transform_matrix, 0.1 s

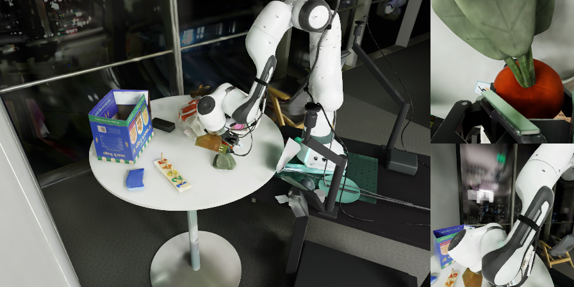R 351 186 52, 4 -56 -83, 100 0 4, 72. Camera -122 1255 873, 36 -73 -58, -90 -44 -1
matrix: 0.023 0.999 0.037 0.351 0.827 0.002 -0.562 0.186 -0.562 0.044 -0.826 0.052; gripper: 0.072

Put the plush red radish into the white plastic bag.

matrix: 0.023 0.999 0.048 0.350 0.849 0.006 -0.528 0.185 -0.528 0.053 -0.848 0.067; gripper: 0.032
